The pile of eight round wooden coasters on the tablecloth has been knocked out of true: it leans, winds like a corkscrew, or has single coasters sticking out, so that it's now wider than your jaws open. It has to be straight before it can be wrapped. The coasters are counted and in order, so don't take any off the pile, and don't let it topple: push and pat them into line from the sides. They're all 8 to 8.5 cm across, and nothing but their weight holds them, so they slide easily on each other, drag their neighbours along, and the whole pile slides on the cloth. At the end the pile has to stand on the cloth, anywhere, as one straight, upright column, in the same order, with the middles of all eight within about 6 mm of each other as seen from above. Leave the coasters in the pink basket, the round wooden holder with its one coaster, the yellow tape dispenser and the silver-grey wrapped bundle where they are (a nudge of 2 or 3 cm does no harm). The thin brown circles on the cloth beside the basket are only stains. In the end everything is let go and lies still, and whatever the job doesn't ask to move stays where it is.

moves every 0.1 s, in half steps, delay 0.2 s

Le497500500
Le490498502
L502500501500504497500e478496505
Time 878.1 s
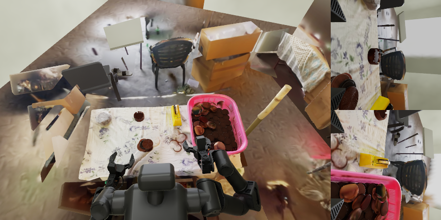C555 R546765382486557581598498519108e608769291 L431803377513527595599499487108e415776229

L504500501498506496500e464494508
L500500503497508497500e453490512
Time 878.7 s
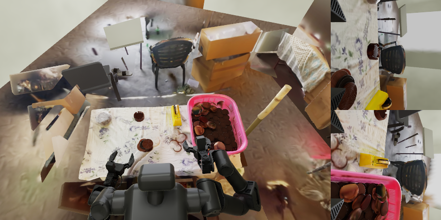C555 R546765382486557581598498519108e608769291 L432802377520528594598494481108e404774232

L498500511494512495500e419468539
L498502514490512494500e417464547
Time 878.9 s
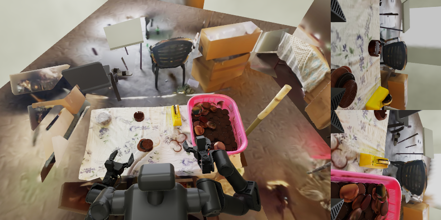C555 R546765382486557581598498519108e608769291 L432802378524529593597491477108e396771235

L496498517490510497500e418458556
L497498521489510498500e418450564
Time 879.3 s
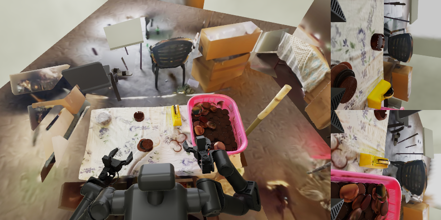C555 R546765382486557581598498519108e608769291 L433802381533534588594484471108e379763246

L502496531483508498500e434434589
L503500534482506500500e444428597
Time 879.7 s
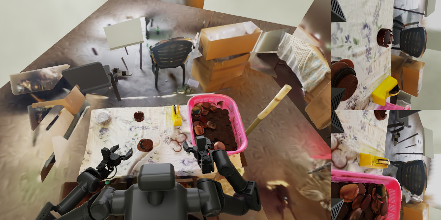C555 R546765382486557581598498519108e608769291 L434802387540544580592476468108e365750263

L518498537479504503500e478420608
L520500538479502506500e492418611
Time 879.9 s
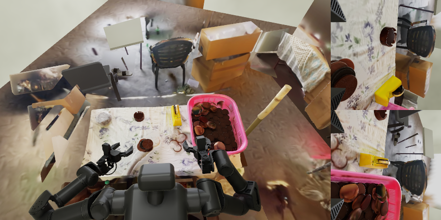C555 R546765382486557581598498519108e608769291 L435802390541550576591473468108e360742274

L527500533479502509500e504418612
L534502531478500510500e518418611
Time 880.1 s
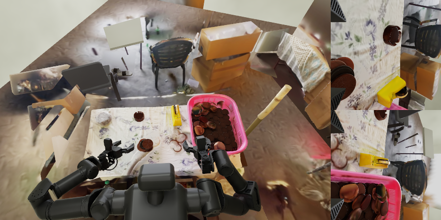C555 R546765382486557581598498519108e608769291 L437802394542557571591471470108e359734285

L533504529478500513500e529420607
L539506525480500511500e542426602
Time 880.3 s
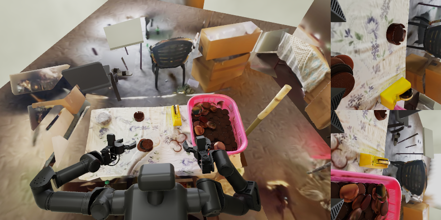C555 R546765382486557581598498519108e608769291 L440802397540564566592471472108e359726297

L541508520481498513500e551430597
L544510514481498516500e561436589
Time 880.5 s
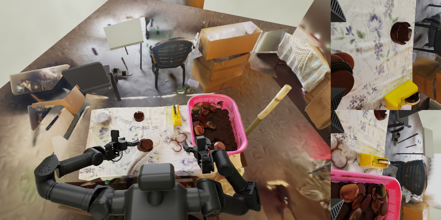C555 R546765382486557581598498519108e608769291 L444803399537571560593473475108e363717308

L546510508481498516500e569440583
L547512503481496516500e574446577
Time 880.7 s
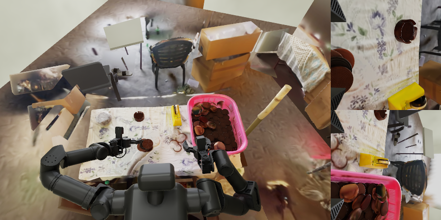C555 R546765382486557581598498519108e608769291 L448804401533577555594475478108e369710318

L544514498483496517500e577452566
L543514492486498517500e577458558
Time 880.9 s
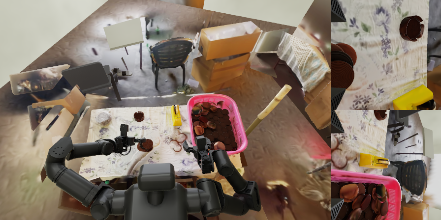C555 R546765382486557581598498519108e608769291 L453806401528583549596479482108e376704326

L540514490487498515500e576464549
L539514486487498515500e574470543
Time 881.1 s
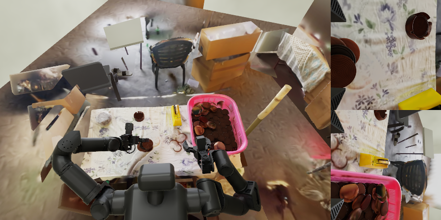C555 R546765382486557581598498519108e608769291 L457808400522587544597484485108e384699333

L534512485490498515500e569476536
L531512482491496513500e565480529
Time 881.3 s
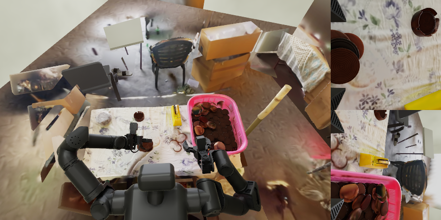C555 R546765382486557581598498519108e608769291 L461809398516591539598488487108e392696338

L526512482492496512500e557484523
L521510484494498510500e548488518
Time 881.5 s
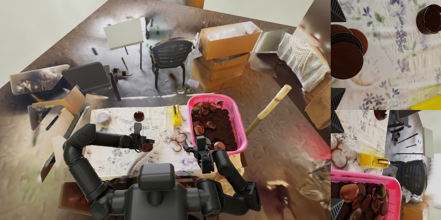C555 R546765382486557581598498519108e608769291 L464811396511593535599493488108e399693341

L516508487496500507500e539492513
L512506492498500506500e528494508
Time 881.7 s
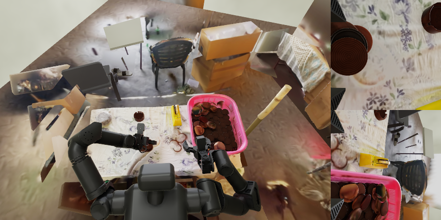C555 R546765382486557581598498519108e608769291 L467812394506594533599497490108e404692343

L507504495e516498506
L504500501e506498502
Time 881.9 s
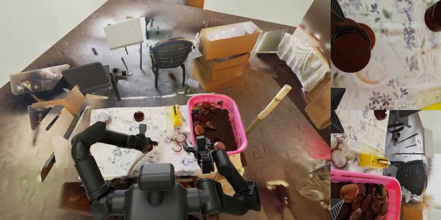C555 R546765382486557581598498519108e608769291 L468813393504595531599499490108e408691344

hold
hold
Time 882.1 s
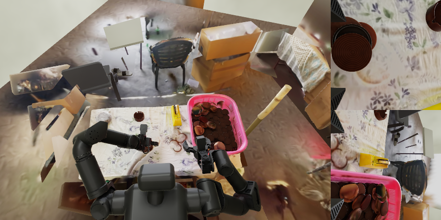C555 R546765382486557581598498519108e608769291 L469813392503595531600500490108e409691345

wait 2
L497516516490492499500
L493534533482484500500
L494538537482482500500e498562527
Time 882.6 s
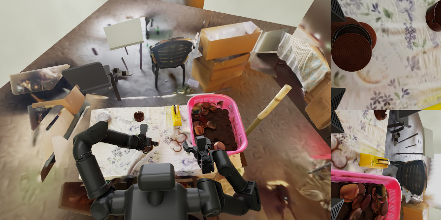C555 R546765382486557581598498519108e608769291 L468814393502596529600500491108e410691345

L499536528482484500500e489570525
L501534514486488498500
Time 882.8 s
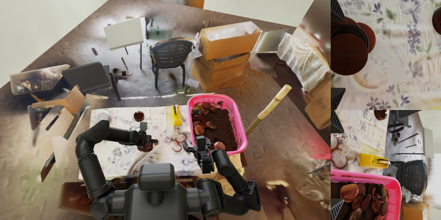C555 R546765382486557581598498519108e608769291 L468818396500597523600500497108e411695347

L499526510493494499500
L493522502e479542503
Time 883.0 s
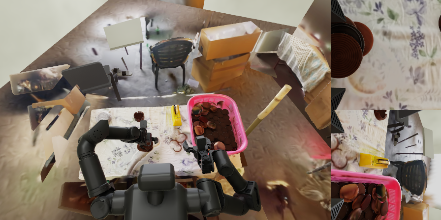C555 R546765382486557581598498519108e608769291 L467821398499599516600500503108e410701350

L490518499e467544501
L487516497
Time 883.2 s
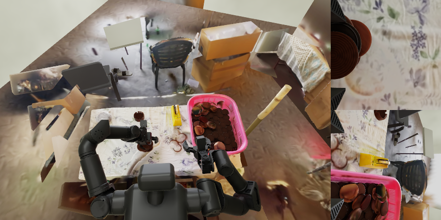C555 R546765382486557581598498519108e608769291 L467824399499599515600501504108e410705351

L483512498
L476510500e470522492
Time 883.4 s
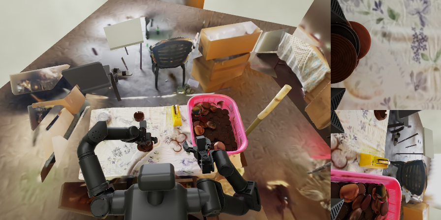C555 R546765382486557581598498519108e608769291 L466825399499599514600501504108e407708350

L471512497e464526490
L475510495
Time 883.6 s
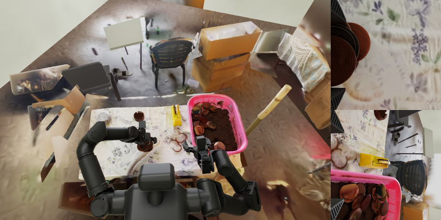C555 R546765382486557581598498519108e608769291 L464826399499599515600500504108e405710350

L479508497
L483510496
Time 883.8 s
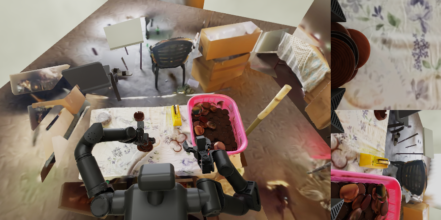C555 R546765382486557581598498519108e608769291 L461827399499599514600500504108e402712349

L485512495
L500514494e490524499
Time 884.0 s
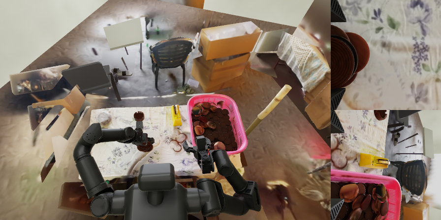C555 R546765382486557581598498519108e608769291 L459828399499599515600500504108e400713348

L511516496e496530502
L515518497
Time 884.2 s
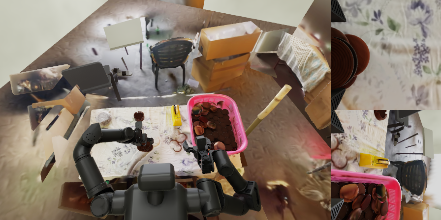C555 R546765382486557581598498519108e608769291 L458829399499599515600500504108e400714348

L511516502
L504518501
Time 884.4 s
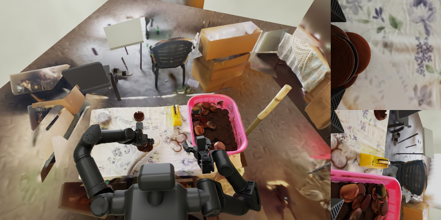C555 R546765382486557581598498519108e608769291 L460831398499599514600500504108e399716349

L500520500
L506520500
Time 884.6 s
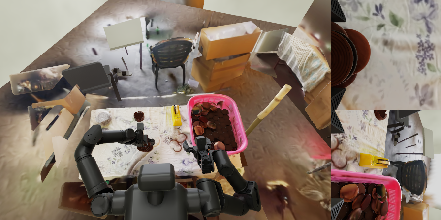C555 R546765382486557581598498519108e608769291 L460832399499599514600500504108e400718349

L511520499e505524504
L518516500e507526504
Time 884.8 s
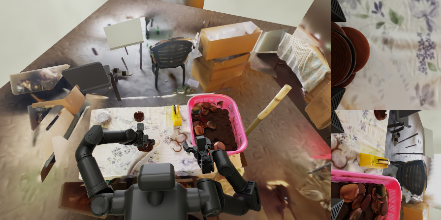C555 R546765382486557581598498519108e608769291 L461834399499599514600500504108e401719349

L523512498
L516510500
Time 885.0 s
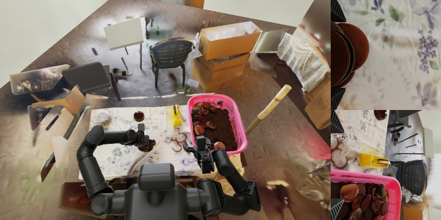C555 R546765382486557581598498519108e608769291 L462836399499599514600500504108e402721350

L508510499
L493510499
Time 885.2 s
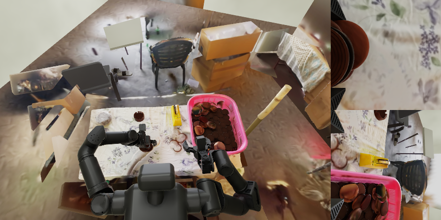C555 R546765382486557581598498519108e608769291 L464837399499599514600500504108e403723351

L483512498
L479506497500500500488
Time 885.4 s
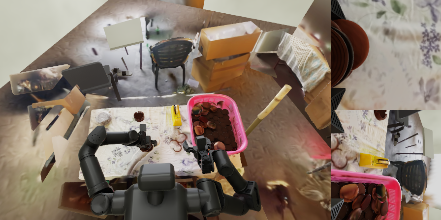C555 R546765382486557581598498519108e608769291 L464838399499599514600500504108e403723351

L481498494497500500488
L490490494499500502479
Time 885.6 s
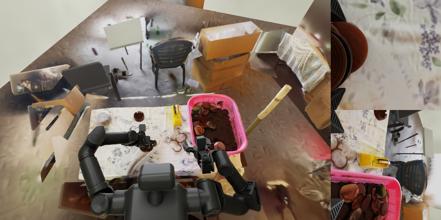C555 R546765382486557581598498519108e608769291 L463838399500599515600500504107e402723350

L493488496500498500484e485502493
L495486496500500500490e484504491
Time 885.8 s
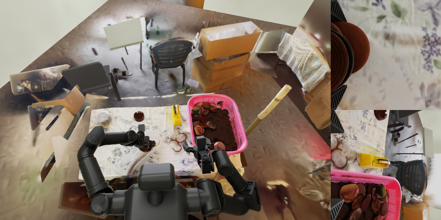C555 R546765382486557581598498519108e608769291 L462838399500599514600500504098e401723350

L497484497
L501488498500500500493
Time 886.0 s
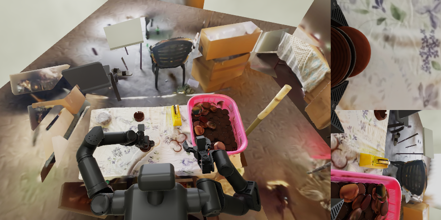C555 R546765382486557581598498519108e608769291 L461836398499599514600500504088e400723349

L500492500500500500494
hold
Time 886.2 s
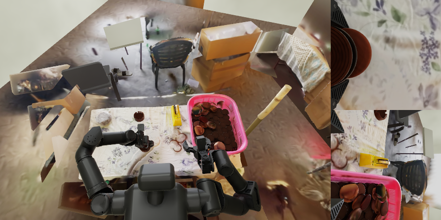C555 R546765382486557581598498519108e608769291 L461835398499599514600500504085e399723349

hold
hold
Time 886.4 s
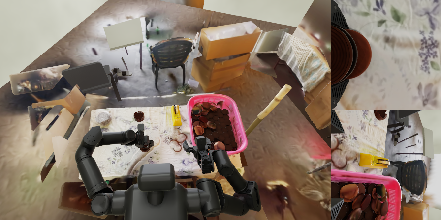C555 R546765382486557581598498519108e608769291 L461835398499599514600500504083e399723349

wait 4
L502506501500516500514
L502512501500534500514
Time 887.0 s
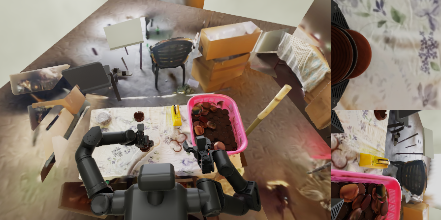C555 R546765382486557581598498519108e608769291 L461835398499599514600500504083e399722349

L500506503500538500522
L499498502500538500516
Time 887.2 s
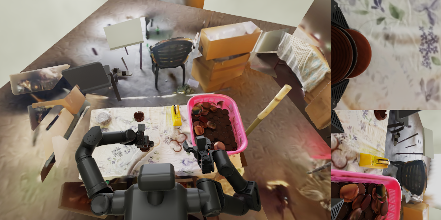C555 R546765382486557581598498519108e608769291 L462835398501599514600500495088e399722349

L500484503502538501510
L499476502500538503500
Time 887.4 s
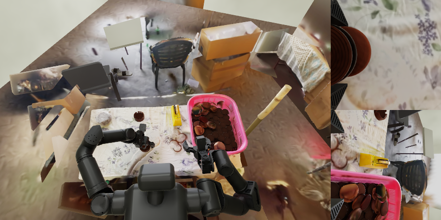C555 R546765382486557581598498519108e608769291 L462835398503599513598499481100e400721349

L502480501499538502500
L502488501500538500500
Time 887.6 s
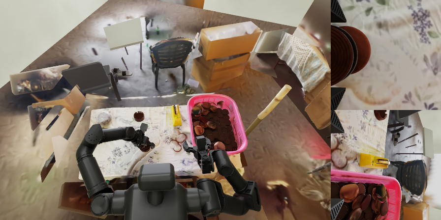C555 R546765382486557581598498519108e608769291 L462833398505599513594500467107e402719350

L501496498500538500500
L502500494500538500500
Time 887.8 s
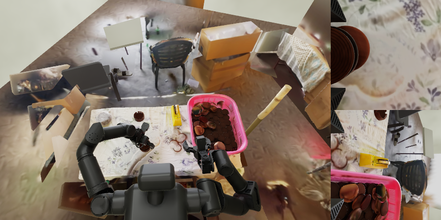C555 R546765382486557581598498519108e608769291 L463831398507599512589500453108e403716350

L502502494500538503500
L501504493500540503500
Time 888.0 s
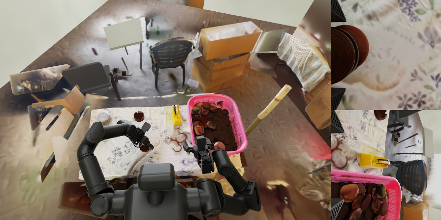C555 R546765382486557581598498519108e608769291 L463831398509599511581499441108e404715351

L504502493500540500500
L501502490499538502500
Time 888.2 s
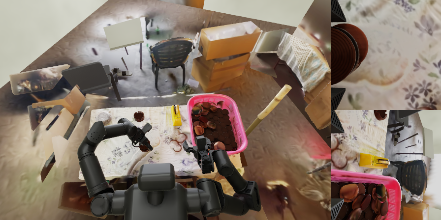C555 R546765382486557581598498519108e608769291 L464831397510599510571500430108e406714351

L499502489499538502500
L501504490499540502500
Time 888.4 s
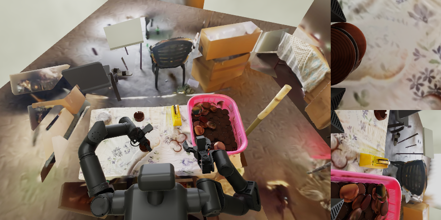C555 R546765382486557581598498519108e608769291 L464831397511599509560500420108e407713351

L498504490499540502500
L501504490498538499500
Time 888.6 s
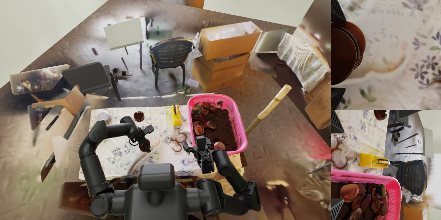C555 R546765382486557581598498519108e608769291 L464831396512599507548501412108e408712352

L497502495500538500500
L494504500499540502500
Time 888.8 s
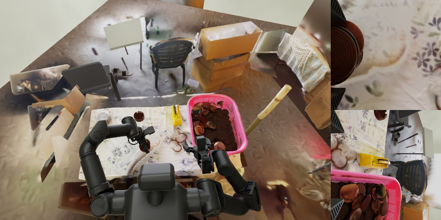C555 R546765382486557581598498519108e608769291 L464831396513599505535500406108e408711352

L495506509499522502500
L492508519
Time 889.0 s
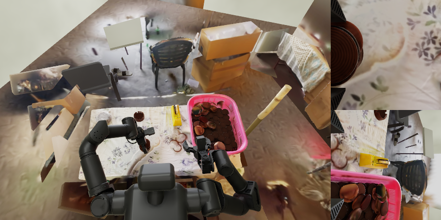C555 R546765382486557581598498519108e608769291 L464831396514599503520500402108e409710352

L494510519
L496514517
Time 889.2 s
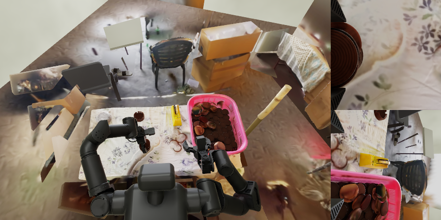C555 R546765382486557581598498519108e608769291 L464831397514599502515500401108e410710352

L496516507
L497518497
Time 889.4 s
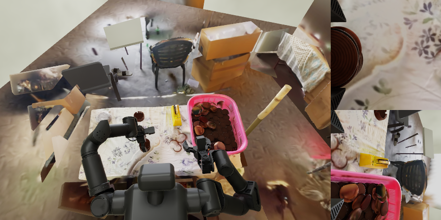C555 R546765382486557581598498519108e608769291 L463832399514599503515500401108e411711352

L500518487
L501518480
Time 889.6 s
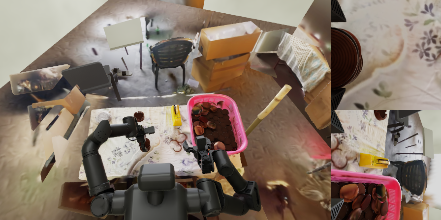C555 R546765382486557581598498519108e608769291 L463833400514599503515500401108e411712353

L500522479
L497524485
